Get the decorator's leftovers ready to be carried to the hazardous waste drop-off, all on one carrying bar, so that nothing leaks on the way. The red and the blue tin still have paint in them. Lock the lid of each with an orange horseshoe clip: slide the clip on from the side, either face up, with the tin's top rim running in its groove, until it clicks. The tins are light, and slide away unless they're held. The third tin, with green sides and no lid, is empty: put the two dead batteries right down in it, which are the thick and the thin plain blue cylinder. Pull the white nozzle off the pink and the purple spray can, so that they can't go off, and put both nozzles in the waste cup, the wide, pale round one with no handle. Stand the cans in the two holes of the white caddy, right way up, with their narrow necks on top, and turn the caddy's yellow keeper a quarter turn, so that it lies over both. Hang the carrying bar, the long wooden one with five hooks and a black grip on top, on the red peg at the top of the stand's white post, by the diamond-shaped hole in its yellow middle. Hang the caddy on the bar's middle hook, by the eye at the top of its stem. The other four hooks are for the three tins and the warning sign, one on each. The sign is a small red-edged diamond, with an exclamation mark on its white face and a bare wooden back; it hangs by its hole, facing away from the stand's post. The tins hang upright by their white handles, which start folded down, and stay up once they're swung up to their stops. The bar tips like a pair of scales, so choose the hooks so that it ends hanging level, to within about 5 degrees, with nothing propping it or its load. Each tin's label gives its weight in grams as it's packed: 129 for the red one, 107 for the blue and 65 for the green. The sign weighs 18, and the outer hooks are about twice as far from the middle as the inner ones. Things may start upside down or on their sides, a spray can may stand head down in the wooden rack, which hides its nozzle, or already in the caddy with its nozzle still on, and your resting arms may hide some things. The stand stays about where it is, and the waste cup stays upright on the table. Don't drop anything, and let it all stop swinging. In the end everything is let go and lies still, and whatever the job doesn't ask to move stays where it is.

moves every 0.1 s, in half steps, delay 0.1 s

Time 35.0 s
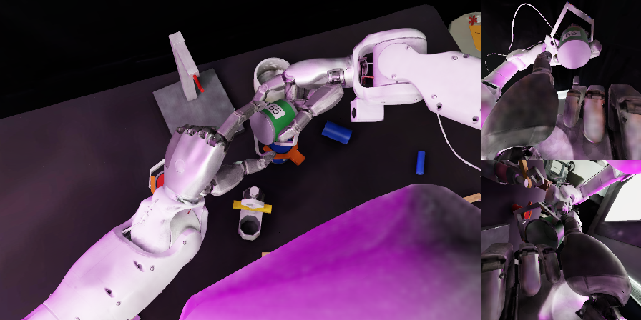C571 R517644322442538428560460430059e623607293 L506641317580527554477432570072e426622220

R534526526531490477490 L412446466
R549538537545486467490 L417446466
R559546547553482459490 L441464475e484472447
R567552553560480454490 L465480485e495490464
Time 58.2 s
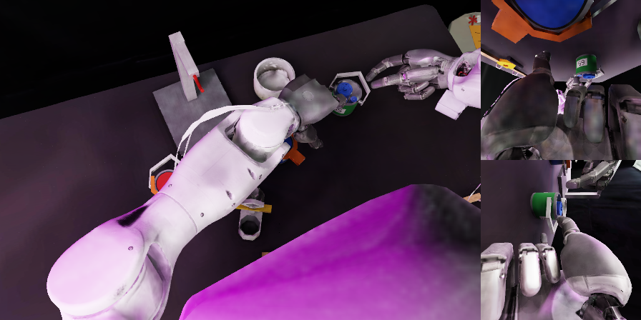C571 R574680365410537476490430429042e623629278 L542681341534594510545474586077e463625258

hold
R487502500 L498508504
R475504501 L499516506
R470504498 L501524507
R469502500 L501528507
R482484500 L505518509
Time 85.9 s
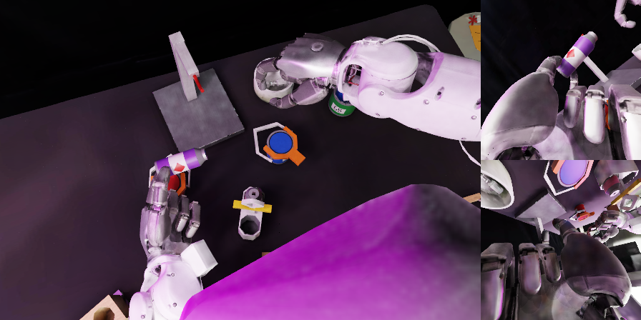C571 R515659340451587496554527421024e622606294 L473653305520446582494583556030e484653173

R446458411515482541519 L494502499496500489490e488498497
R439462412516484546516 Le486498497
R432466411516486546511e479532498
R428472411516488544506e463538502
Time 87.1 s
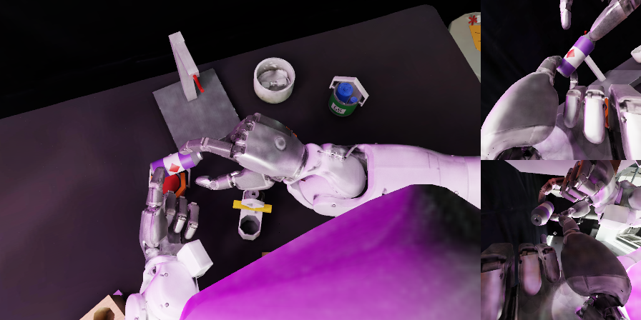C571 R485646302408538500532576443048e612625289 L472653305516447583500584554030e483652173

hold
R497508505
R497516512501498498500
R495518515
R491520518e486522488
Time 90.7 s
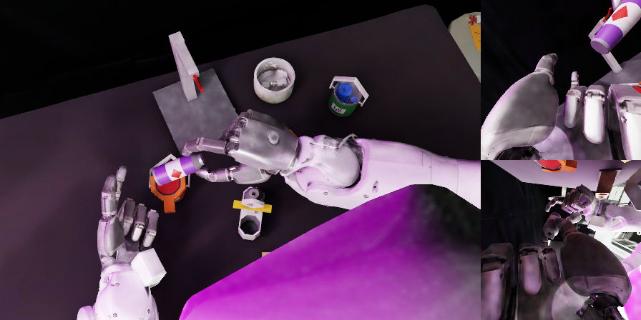C571 R485652304412547498542576449030e611627287 L453653301516447583500584554047e476651172

R533506443533484447490 L486500493e481492493
R537506434539482439490 L496500498
R539510443540480437490
R541516453539480439490e490432539
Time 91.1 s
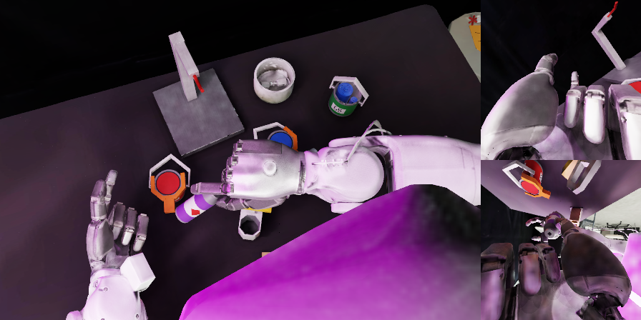C571 R493654291439579504576560475030e617616292 L450653299516447583500584554047e473650170

R547526472537480438490e474428543
R550532489540480437490
R544532497535482446490
R537528502528484456490
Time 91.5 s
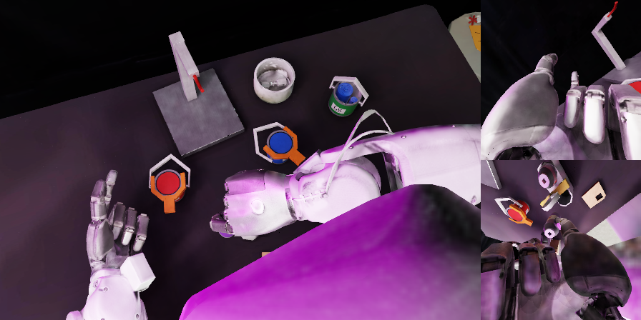C571 R505660286480595523598520501030e612602300 L450653299516447583500584554047e473650170

R524518501519490471490e457446524
R513510500511494483490e463444520
R504500502506496492490
R497496501
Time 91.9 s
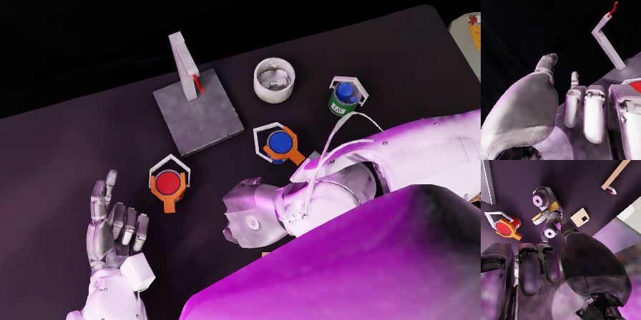C571 R510664287497594534600499509030e605593304 L450653299516447583500584554048e473650170

R496498498
R496498498
R496498498
R496496498
hold
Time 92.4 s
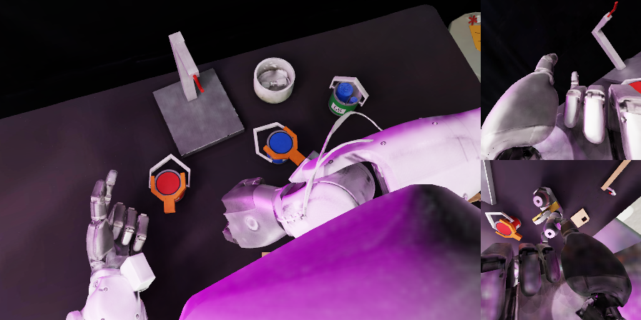C571 R510664287498594535600499509029e604592304 L450653299516447583500584554048e473650170

hold
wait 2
R499510502
R499518502501502498490
R498526499e481488506
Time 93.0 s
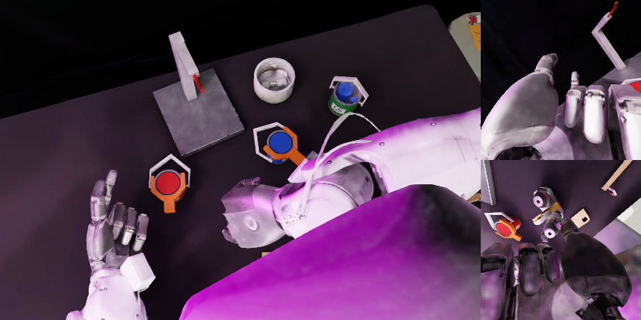C571 R510665287498594535600499509029e603593304 L450653299516447583500584554048e473650170

R500532500e479482507
R499532502
R497534501
R498530499
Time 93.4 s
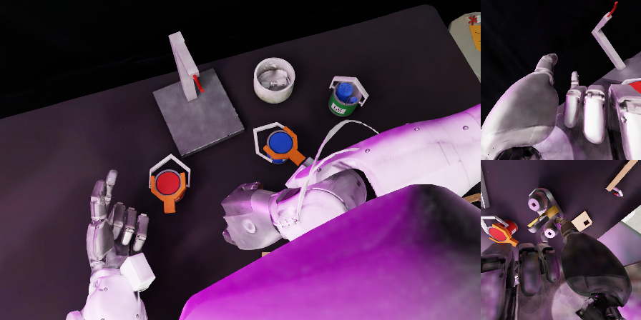C571 R510672287499594535600498508029e600592305 L450653299516447583500584554048e473650170

R500526500e479484506
R500514500e482478505
hold
hold
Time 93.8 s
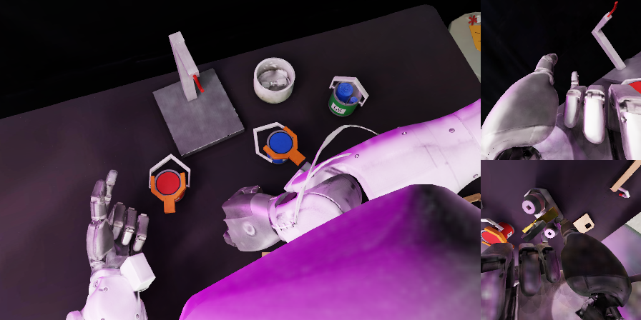C571 R510676287499594535600498509029e597591306 L450653299516447583500584554048e473650170

hold
R498498499500500500524
R498500499500500500524
R500500500500500500514
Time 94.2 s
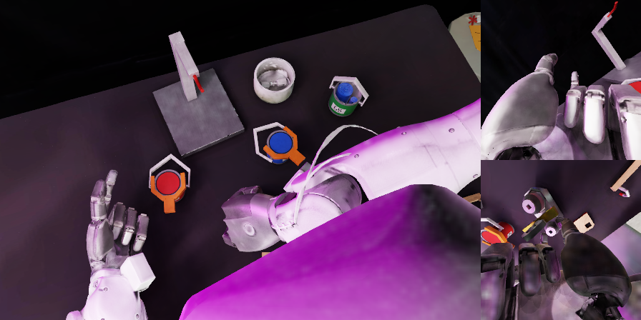C571 R510676287499594535600498509041e597591306 L450653299516447583500584554048e473650170

hold
hold
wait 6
R500488500
R500474500
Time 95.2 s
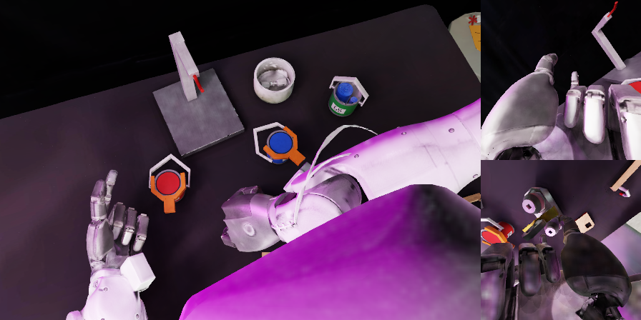C571 R510676287499594535600498509048e597590306 L450653299516447583500584554048e473650170

R500462500497500501500
R498454499e502456501
R490466497495496502519e492462503
R481480493492492503519
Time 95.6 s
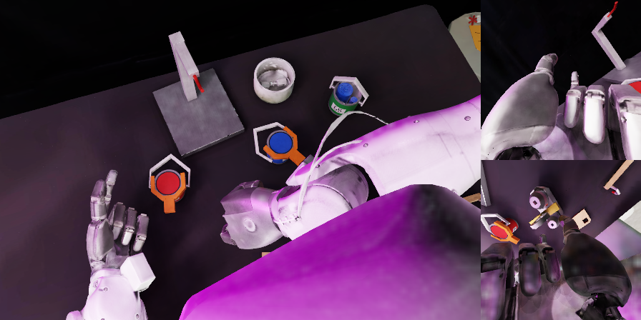C571 R509668287498594533600499509053e598585306 L450653299516447583500584554048e473650170

R482492491492494503525
R483498489492494503518
R490500493495496502507
hold
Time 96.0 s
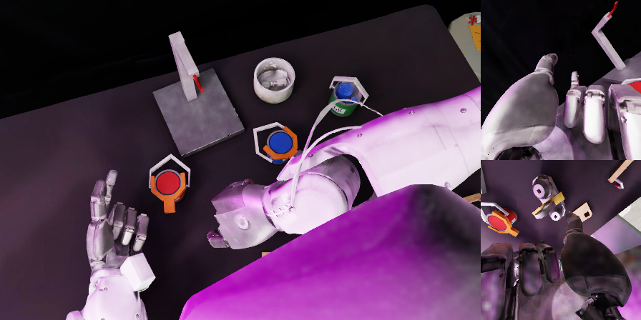C571 R506666285495596528599501514082e596584306 L450653299516447583500584554048e473650170

hold
hold
R499510506
R498520513
R499524515
